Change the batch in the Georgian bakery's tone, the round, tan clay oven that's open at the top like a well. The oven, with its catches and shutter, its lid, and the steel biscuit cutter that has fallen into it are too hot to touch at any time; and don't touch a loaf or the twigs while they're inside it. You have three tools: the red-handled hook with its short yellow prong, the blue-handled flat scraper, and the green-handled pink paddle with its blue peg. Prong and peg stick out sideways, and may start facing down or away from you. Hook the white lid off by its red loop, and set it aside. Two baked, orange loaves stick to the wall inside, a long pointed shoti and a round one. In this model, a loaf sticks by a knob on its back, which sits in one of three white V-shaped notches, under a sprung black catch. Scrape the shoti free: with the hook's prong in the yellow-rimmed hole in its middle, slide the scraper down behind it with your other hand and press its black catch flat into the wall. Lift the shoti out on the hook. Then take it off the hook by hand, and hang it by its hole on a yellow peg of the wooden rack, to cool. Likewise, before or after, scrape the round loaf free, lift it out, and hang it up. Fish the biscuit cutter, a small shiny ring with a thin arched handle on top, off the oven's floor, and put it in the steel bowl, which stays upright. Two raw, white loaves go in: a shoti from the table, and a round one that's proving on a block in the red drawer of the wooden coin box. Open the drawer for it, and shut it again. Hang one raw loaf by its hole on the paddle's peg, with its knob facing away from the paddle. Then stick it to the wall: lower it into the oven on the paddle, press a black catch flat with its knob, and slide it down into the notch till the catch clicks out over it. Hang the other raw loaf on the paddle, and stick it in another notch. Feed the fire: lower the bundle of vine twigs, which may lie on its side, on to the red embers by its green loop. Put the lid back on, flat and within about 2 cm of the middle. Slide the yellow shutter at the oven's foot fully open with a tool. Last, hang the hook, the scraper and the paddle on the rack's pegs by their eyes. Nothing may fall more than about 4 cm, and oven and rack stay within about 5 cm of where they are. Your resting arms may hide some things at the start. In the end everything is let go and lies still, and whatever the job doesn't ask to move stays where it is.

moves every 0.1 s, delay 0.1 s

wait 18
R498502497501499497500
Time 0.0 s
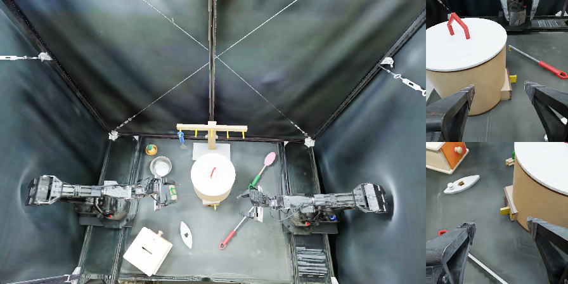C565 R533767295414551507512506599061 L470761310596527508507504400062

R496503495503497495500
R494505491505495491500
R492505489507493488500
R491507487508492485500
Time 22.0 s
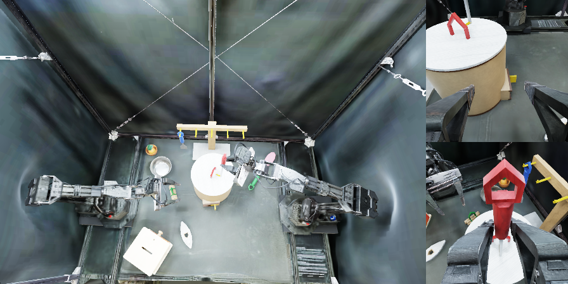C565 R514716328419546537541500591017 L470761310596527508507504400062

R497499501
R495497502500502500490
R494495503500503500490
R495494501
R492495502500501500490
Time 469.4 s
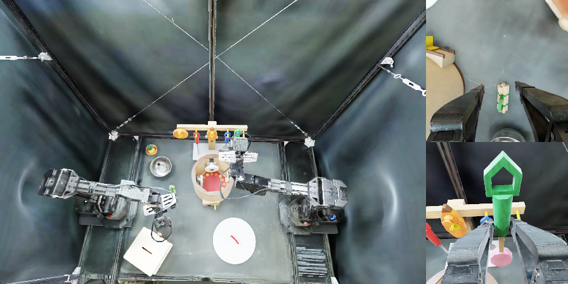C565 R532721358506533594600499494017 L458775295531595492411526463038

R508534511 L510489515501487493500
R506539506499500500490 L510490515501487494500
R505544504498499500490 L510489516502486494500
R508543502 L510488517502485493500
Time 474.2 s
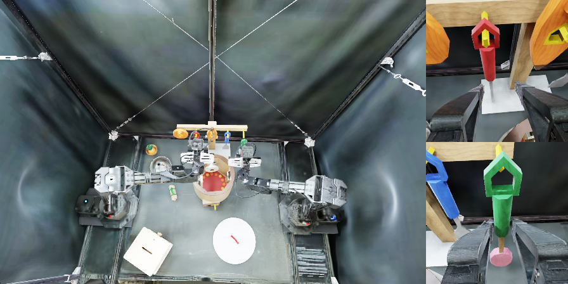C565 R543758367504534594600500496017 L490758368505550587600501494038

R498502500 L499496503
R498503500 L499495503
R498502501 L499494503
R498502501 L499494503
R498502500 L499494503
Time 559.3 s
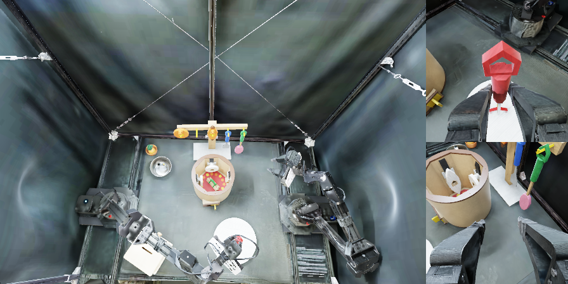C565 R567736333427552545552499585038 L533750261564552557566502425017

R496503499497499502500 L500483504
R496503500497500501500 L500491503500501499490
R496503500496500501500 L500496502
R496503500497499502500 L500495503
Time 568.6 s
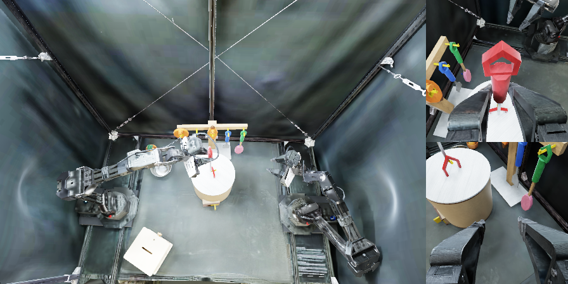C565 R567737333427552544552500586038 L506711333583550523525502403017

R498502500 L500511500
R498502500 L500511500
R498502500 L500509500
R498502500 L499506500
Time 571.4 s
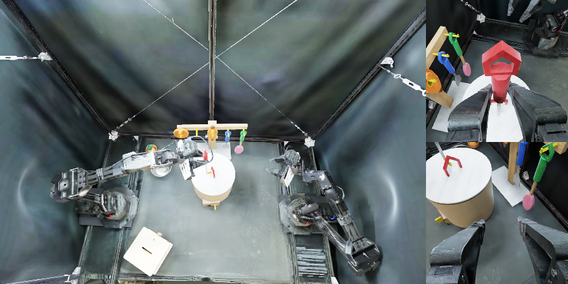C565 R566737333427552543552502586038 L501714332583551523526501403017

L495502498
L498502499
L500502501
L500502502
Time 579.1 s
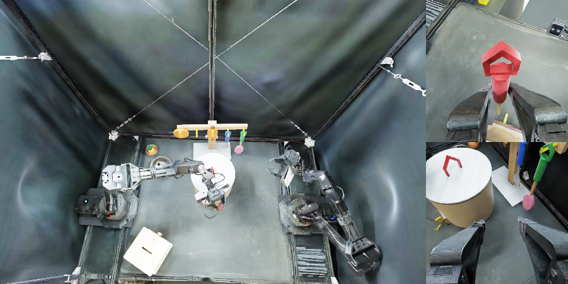C565 R566737333427552543552502586038 L515761290539563433411509456017

L483501499
L482502503501499500490
L482503503
L481503501
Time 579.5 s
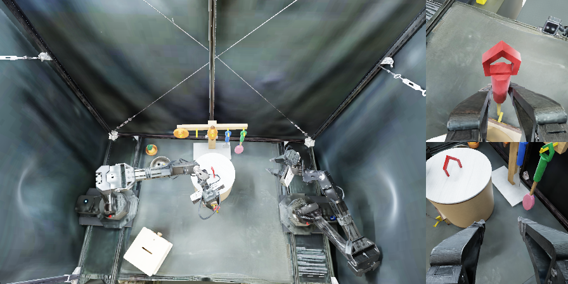C565 R566737333427552543552502586038 L510761290540563434411510455017

L481504499
L483504499
L486504500499500502490
L488505500
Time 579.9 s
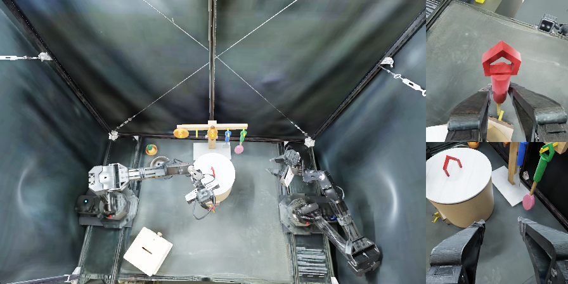C565 R566737333427552543552502586038 L505761290541563434411510455017

L488504500
L487505498
L489505498
L493505500
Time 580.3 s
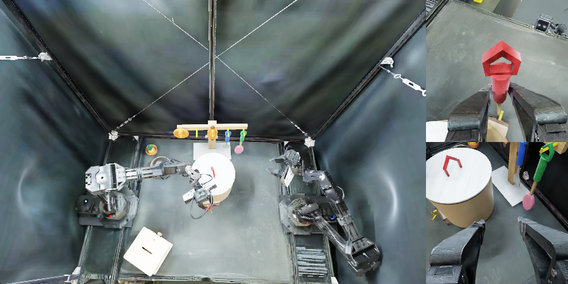C565 R566737333427552543552502586038 L503761290541563434411510455017

L495504499
L496506499
L496508499500501503490
L496508499
L496508498
L496507499
L497508499
L496508499
L497508499
L497508499
L497508500
L497508499
L497508499
L497507499
L497506500
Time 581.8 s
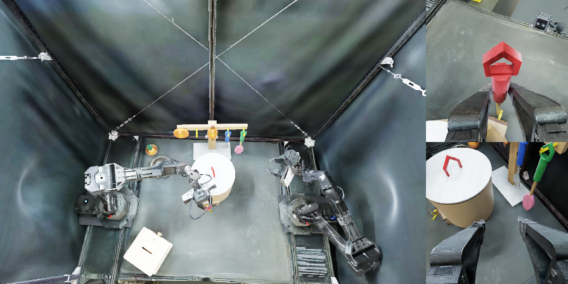C565 R566737333427552543552502586038 L502762290540564434411510456017

L498504500
L498503500
L498503499
L498502500
L498502500
L498503499
L499502499
L499502499
L499503499
L499502499
L499502499
L499502499
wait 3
L499502499
hold
hold
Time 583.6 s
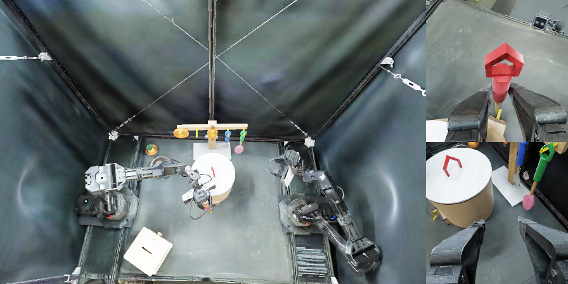C565 R566737333427552543552502586038 L502762290539564434411509456017

L508499499499501501490
L517498499499502502490
L515483498500502500490
L511467496501502496490
L506451495502501494490
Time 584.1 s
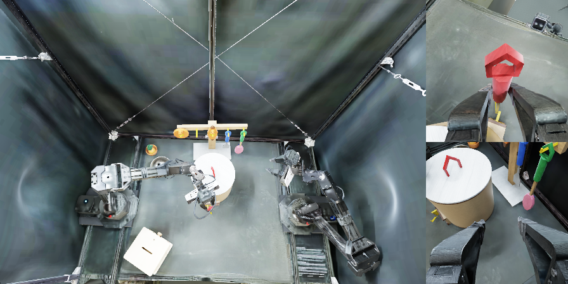C565 R566737333427552543552502586038 L504761289535565432410503456017

L504441495502500494490
L500433497502495495490
L497432499503490496490
L495430503503484495490
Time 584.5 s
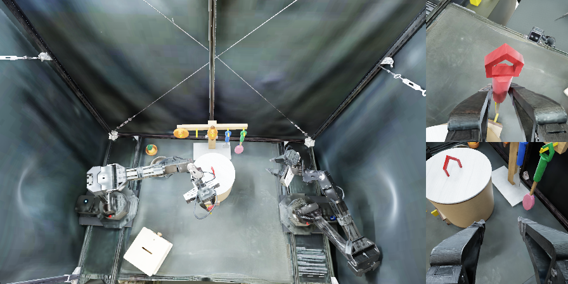C565 R566737333427552543552502586038 L504745288538566435413501450017

L495429505504480494490
L494431506504479493490
L493434507504479492490
L491440509504480491490
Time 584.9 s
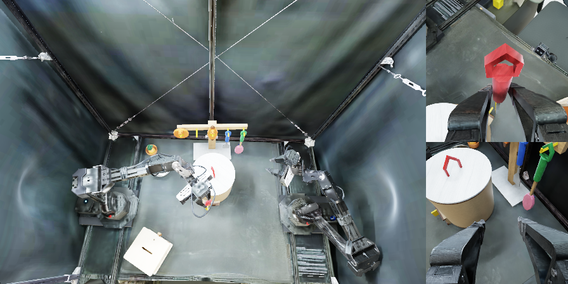C565 R566737333427552543552502586038 L501726290553567448429501429017

L491443512504479491490
L490448516504479492490
L489452520504479492490
L489457523504479492490
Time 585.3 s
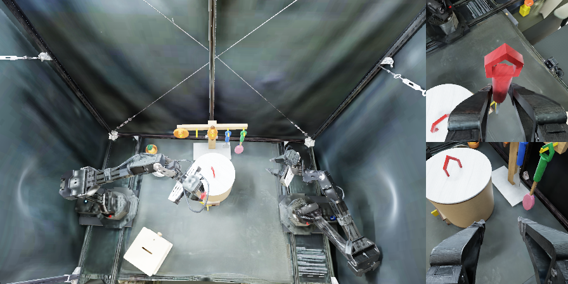C565 R566737333427552543552502586038 L497713294567566465451504413017

L489459526504478492490
L489464527504478493490
L488467529504478493490
L488472532504478494490
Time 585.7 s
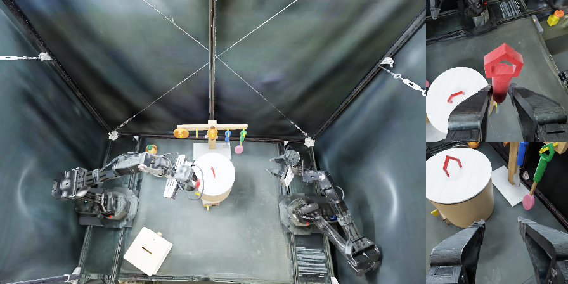C565 R566737333427552543552502586038 L492705304575565486477505403017

L488474533504479494490
L489482535504479495490
L489488536504478497490
L489491538504478497490
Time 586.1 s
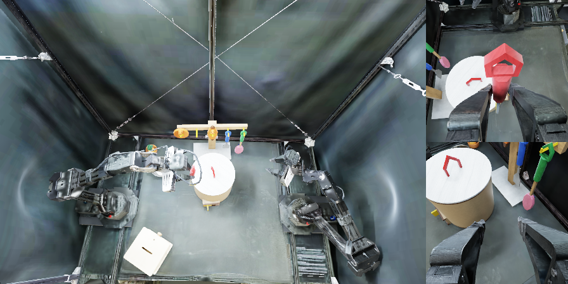C565 R566737333427552543552502586038 L488701315577564507505506400017

L488494541504477498490
L490497542504477498490
L492501542504477500490
L493502541505477500490
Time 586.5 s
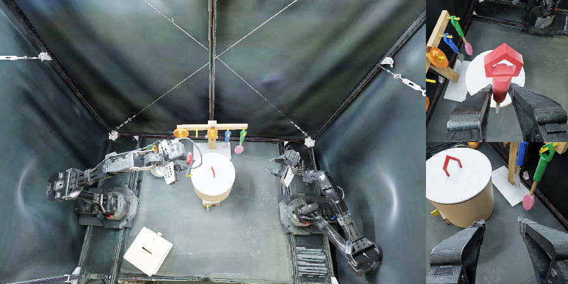C565 R566737333427552543552502586038 L485702327571564528532506406017

L493503540505477499490
L493505540505477499490
L494506538505478499490
L496510538505478500490
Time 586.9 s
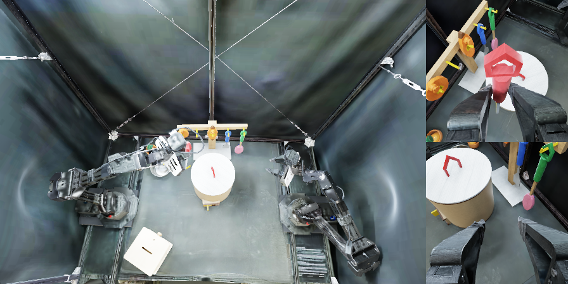C565 R566737333427552543552502586038 L483706339560564548558506419017

L497513537505478500490
L499518536505478500490
L500521534505478500490
L501525531506479501490
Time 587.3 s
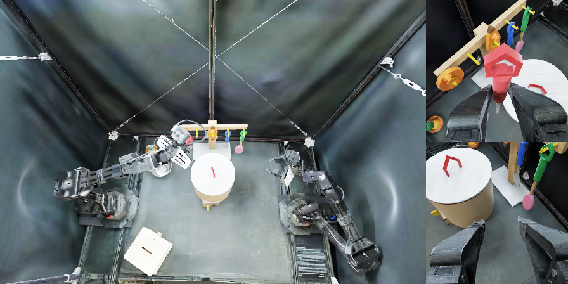C565 R566737333427552543552502586038 L483714349545563563578507438017

L500528530506480502490
L500518522506487502490
L501520518506488502490
L502525516506487502490
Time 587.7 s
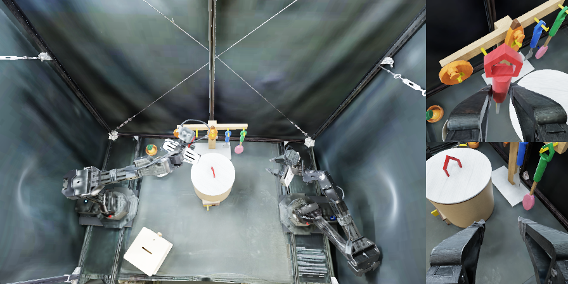C565 R566737333427552543552502586038 L484724356529562573589509456017

L503524513505489502490
L502525511506489502490
L502528510507488502490
L502531509507489503490
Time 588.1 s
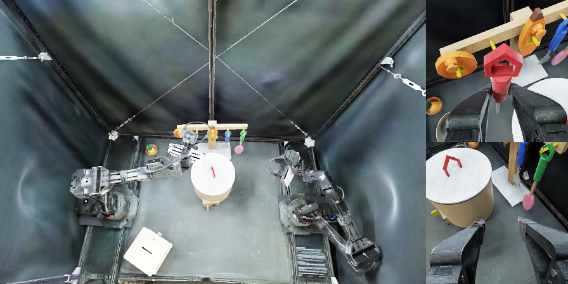C565 R566737333427552543552502586038 L484736360514560578596512474017

L503532509507489502490
L504532509508488500490
L505519507506493500490
L509509507506495497490
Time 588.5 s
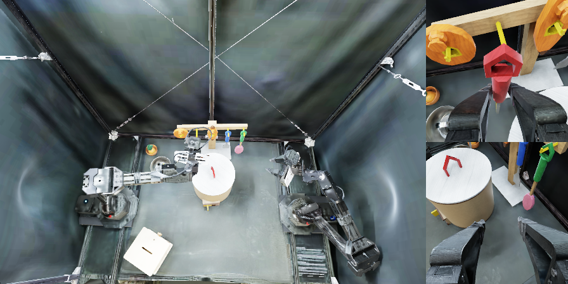C565 R566737333427552543552502586038 L484750362501557582599513489017

L514505508506494493490
L514506513506493491490
L513505516505494491490
L507505517504496494490
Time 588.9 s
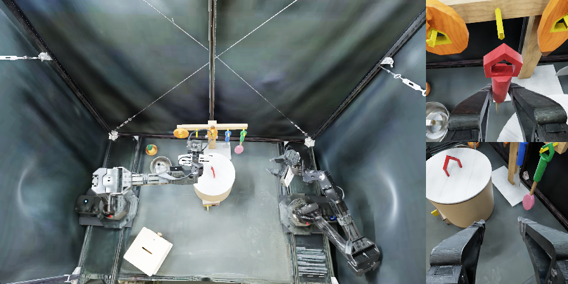C565 R566737333427552543552502586038 L487756363498554584600505499017

L502505516503498497490
L498503515503499499490
L498503513503500500490
L499500509503501501490
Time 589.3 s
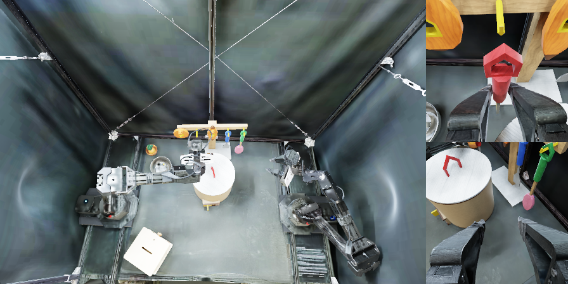C565 R566737333427552543552502586038 L487760366496554584600503503017

L500497511503501501490
L500495512
L500495515
L499494513
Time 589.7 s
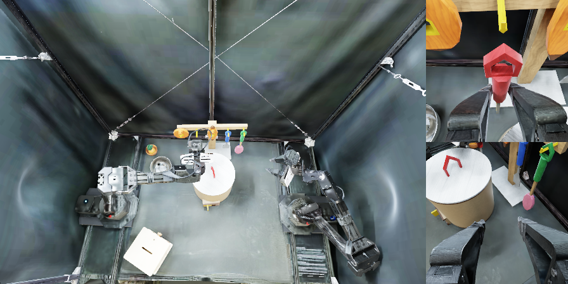C565 R566737333427552543552502586038 L487761368496553585600503503017

L501493510
L501492507
L504490505502502499490
L505487505503502498490
L505487505503502498490
